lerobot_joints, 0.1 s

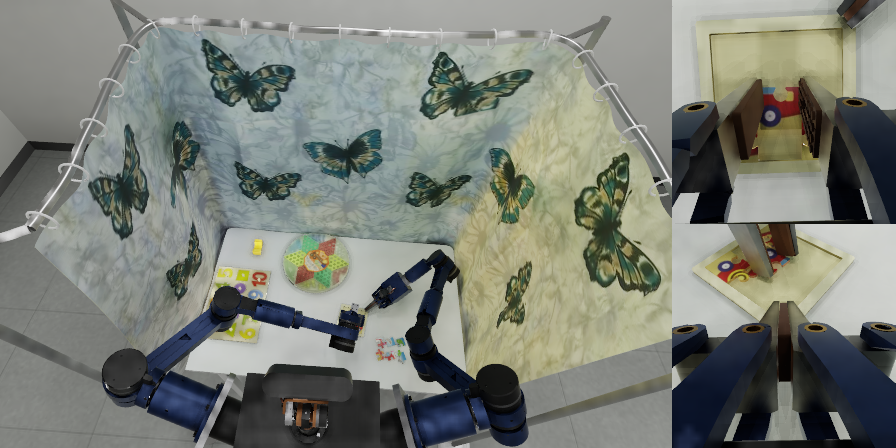R joints 152 -117 -55 -28 112 -142, 410 -165 22, -37 67 -64, 87 49 0, 0. L joints 5 113 -58 -62 71 -91, 365 -104 20, 34 -6 -94, -19 -98 -1, 24. Camera -146 -44 1390, 57 2 -82, 6 -100 2
{"right_j1.pos": 151.6, "right_j2.pos": -117.0, "right_j3.pos": -54.6, "right_j4.pos": -28.0, "right_j5.pos": 111.6, "right_j6.pos": -142.0, "right_grip.pos": 0, "left_j1.pos": 5.0, "left_j2.pos": 112.7, "left_j3.pos": -57.6, "left_j4.pos": -62.1, "left_j5.pos": 71.2, "left_j6.pos": -91.0, "left_grip.pos": 31}

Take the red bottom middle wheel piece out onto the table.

{"right_j1.pos": 151.7, "right_j2.pos": -117.2, "right_j3.pos": -54.8, "right_j4.pos": -28.7, "right_j5.pos": 111.5, "right_j6.pos": -141.8, "right_grip.pos": 0, "left_j1.pos": 5.0, "left_j2.pos": 112.7, "left_j3.pos": -57.6, "left_j4.pos": -62.1, "left_j5.pos": 71.2, "left_j6.pos": -91.0, "left_grip.pos": 25}
